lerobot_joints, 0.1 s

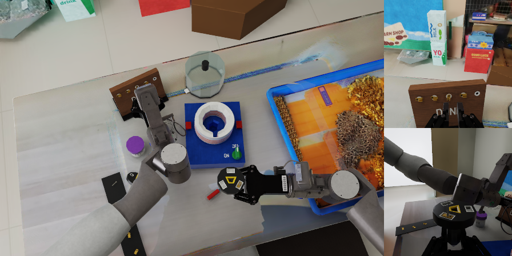R joints -26 45 -4 -108 38 -18 54, 301 -108 164, 32 95 1, 95 -32 -1, 20. L joints -51 8 83 -70 -72 -2 65, 621 20 106, 94 6 -33, 7 -100 1, 13. Camera 160 26 985, 34 -11 -93, -31 -95 0
{"right_j1.pos": -25.9, "right_j2.pos": 45.0, "right_j3.pos": -4.4, "right_j4.pos": -107.9, "right_j5.pos": 37.5, "right_j6.pos": -17.9, "right_j7.pos": 54.0, "right_grip.pos": 28, "left_j1.pos": -51.5, "left_j2.pos": 8.2, "left_j3.pos": 82.5, "left_j4.pos": -70.5, "left_j5.pos": -71.5, "left_j6.pos": -2.2, "left_j7.pos": 64.7, "left_grip.pos": 19}

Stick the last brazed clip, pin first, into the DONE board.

{"right_j1.pos": -21.2, "right_j2.pos": 46.1, "right_j3.pos": -6.7, "right_j4.pos": -105.0, "right_j5.pos": 39.4, "right_j6.pos": -17.2, "right_j7.pos": 59.7, "right_grip.pos": 0, "left_j1.pos": -51.3, "left_j2.pos": 18.0, "left_j3.pos": 84.6, "left_j4.pos": -85.3, "left_j5.pos": -71.2, "left_j6.pos": 0.6, "left_j7.pos": 60.7, "left_grip.pos": 23}
